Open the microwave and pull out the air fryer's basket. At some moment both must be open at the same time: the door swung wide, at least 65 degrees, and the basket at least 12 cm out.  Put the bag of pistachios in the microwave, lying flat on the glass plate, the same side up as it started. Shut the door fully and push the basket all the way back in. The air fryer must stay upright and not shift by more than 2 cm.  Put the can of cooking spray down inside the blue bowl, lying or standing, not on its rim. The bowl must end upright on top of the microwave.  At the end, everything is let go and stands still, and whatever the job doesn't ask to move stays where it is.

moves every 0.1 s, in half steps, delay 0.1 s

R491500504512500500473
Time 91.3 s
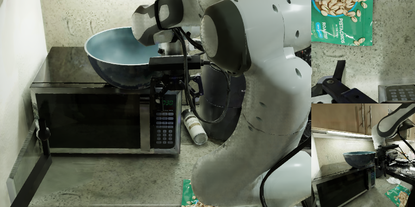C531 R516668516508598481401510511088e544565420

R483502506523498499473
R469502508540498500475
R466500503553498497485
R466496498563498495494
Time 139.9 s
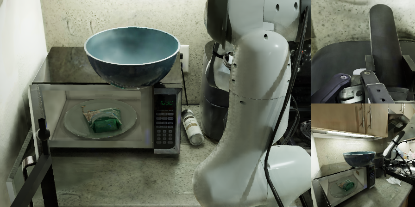C531 R576702556500595532400501498034e550571451

R500480545506500498490
R501480542506500498490
R501480538506500498490
R501480538506500498490
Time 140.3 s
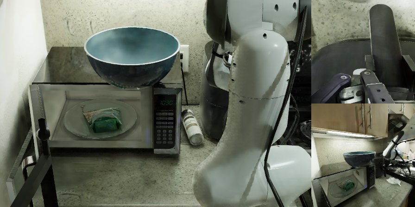C531 R576702557501595532400501498034e550571451

R501490521504500500490
R500498504500500500490
R500498504500500500529
R499498503500500500529
R502468492500500500529
R501442476499502503521
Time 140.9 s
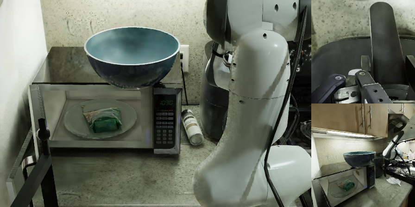C531 R577701559501594533400502498051e550570450

R517412453503508519512
R528390437507514536500
R543394430512518552500
R547406429516518561500
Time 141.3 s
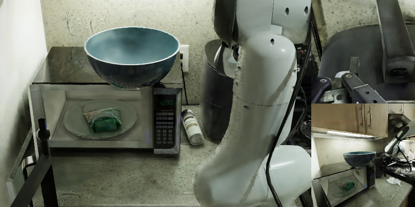C531 R583688556494593536401492505063e555568441

R547422432518518565500
R543432441520518564500
R505440463523510561500
R469444482525504560500
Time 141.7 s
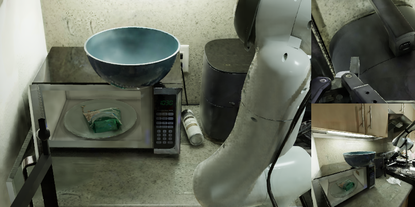C531 R593676548471583547409460514063e561566429

R407464507526492548500
R361482525526482533500
R329500537525476524500
R315512534524474518500
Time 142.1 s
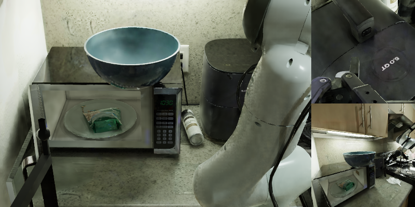C531 R579670552453568556419441503063e563566426

R319518529523474516500
R328520528523474514500
R336532527523476509500
R342544528523476506500
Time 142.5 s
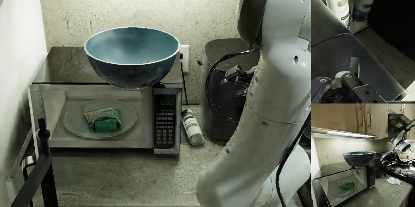C531 R554670558441557557425435487063e561567430

R385594517514486489500
R427638509507494470500
R471672500500502455500
R497690492494508447500
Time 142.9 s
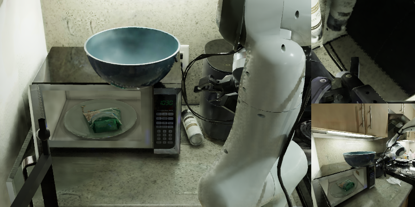C531 R536683562441555559422442476063e551568442

R511692488492510443500
R520688490493512441500e405556611
R521666491492510448500e413560601
R522648493493508452500
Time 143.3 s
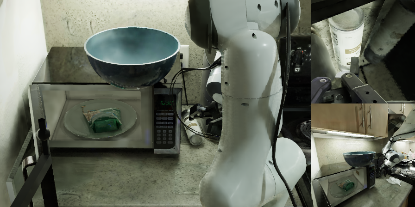C531 R535705561458568560410460482063e540573454

R526600495494506468500
R527560497496504479500
R523528495497502485500
R517510494498502489500
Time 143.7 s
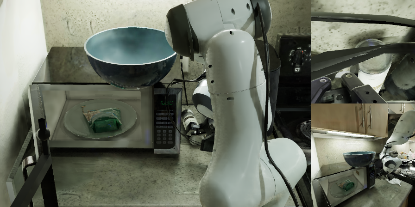C531 R536721561469574559405473484063e531580464

R515504490499502491500
R513504487498502494500
R509504487
R504504488
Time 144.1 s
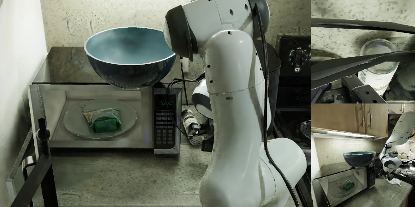C531 R538721561472575560404476485063e531580465

R501502490
R499502491
R497500492
R497498495
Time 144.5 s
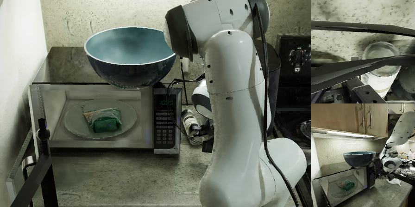C531 R539721560472576559404476485063e530580465

R498498497
R497496499
R498496501
R498496501
R498496501
R498496501
hold
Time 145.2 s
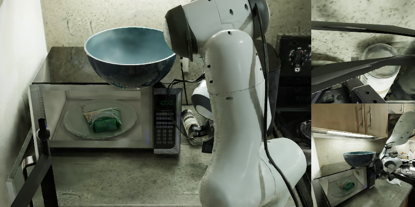C531 R538721560472576559404476485063e530580464

hold
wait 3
R495510518
R488520536
R481530552
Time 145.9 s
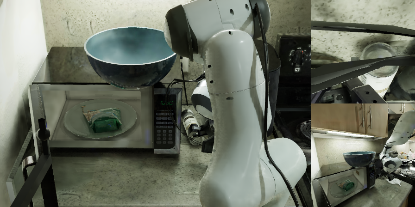C531 R537721561472575559404476485063e530581465

R481542567498500501500
R487550561
R493552555
R496550545
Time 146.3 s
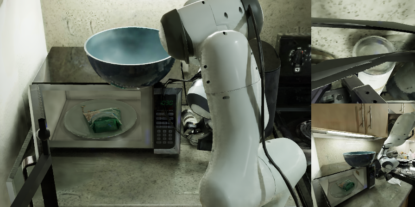C531 R534723566471575560404477484063e528583468

R497546543
R496542538
R497538535
R498530527498504504500
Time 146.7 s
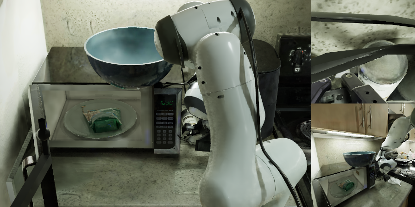C531 R533727570472576559404477483063e525587471

R501524521498504504500
R503518515498504504460
R503516512498502504460
R506504506498502504460
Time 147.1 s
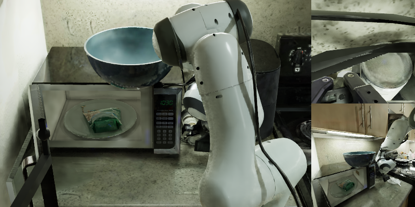C531 R533727571472576559404477484054e525588472

R508494497498502504460
R514492467496502505460
R519488438496500505460
R523488402489498502490
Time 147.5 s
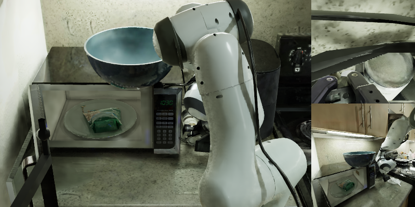C531 R534727568472576558404477485054e526586471

R522488379484496498490
R516490363480496494490
R513494354476496492490
R509502370477496494490
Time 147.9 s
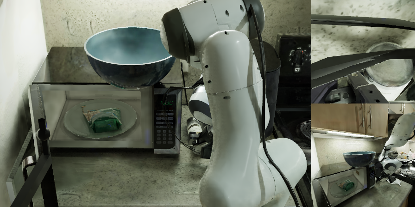C531 R538727551474581552403478486054e530581465

R505510390481498496490
R504510428487500499490
R503508460490500499490
R504506481494500499490
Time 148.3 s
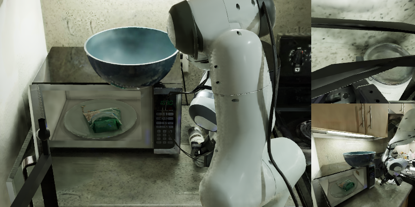C531 R538728538474585546403478486053e532577460

R505506490
R505506492
R505506492
R505506492
R505506492
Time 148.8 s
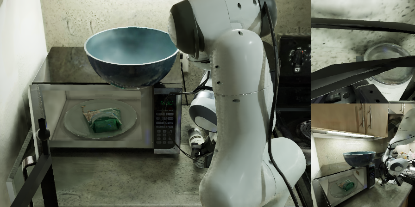C531 R538728538474585546403478486053e533576459

R504506495
R504506495
R504506495
R504506495
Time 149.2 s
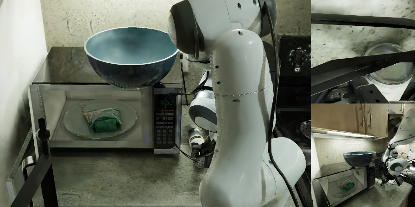C531 R538728537474585545403478486053e532576459

R504506495
R500506519497502495518
R496508541498504489518
R493508559499504487518
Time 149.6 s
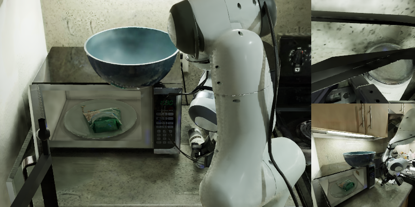C531 R538728537475586545403479486056e532577459

R487508572501504487511
R487510572501504490500
R491512568501502494500
R495512551
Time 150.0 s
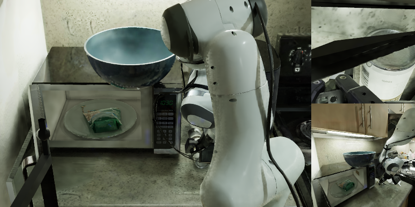C531 R537728544481588544402484488070e528579461

R499510539
R501506531
R498504527
R499502524503502501460
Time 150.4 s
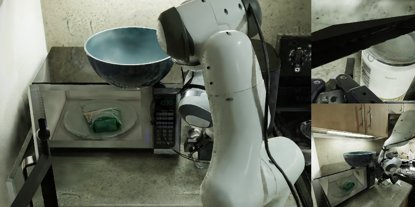C531 R537729546481588544402485488070e527581463

R500502522503502501460
R500502514502502499460
R501502509502502499460
R495470503501502513460
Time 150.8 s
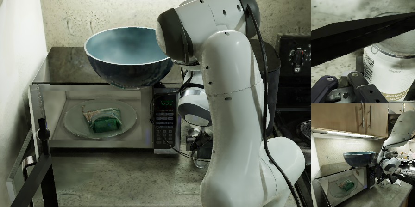C531 R537729549482588545402485488053e527581464

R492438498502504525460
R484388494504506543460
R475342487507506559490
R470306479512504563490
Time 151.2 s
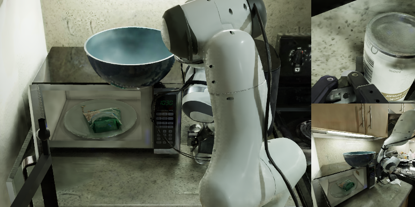C531 R537722552474586545404474493053e533577459

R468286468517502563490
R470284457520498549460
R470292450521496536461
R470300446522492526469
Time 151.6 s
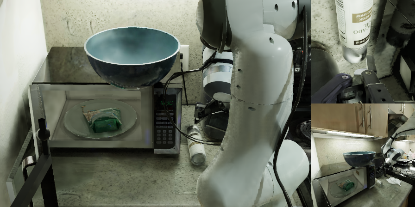C531 R536693554458574553411455492027e548568442

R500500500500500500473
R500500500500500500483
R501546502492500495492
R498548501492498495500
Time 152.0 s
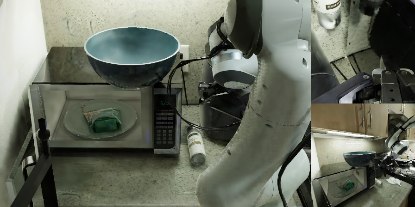C531 R537682553456570556413452490000e555566430

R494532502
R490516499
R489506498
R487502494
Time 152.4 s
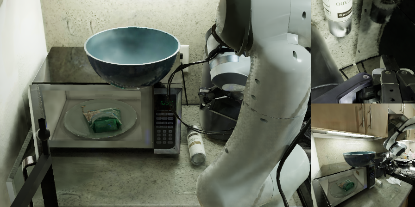C531 R537685554457572555412454492000e553566434

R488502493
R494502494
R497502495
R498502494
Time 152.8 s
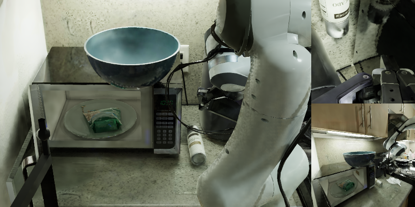C531 R536685554457571555412454491000e553566434

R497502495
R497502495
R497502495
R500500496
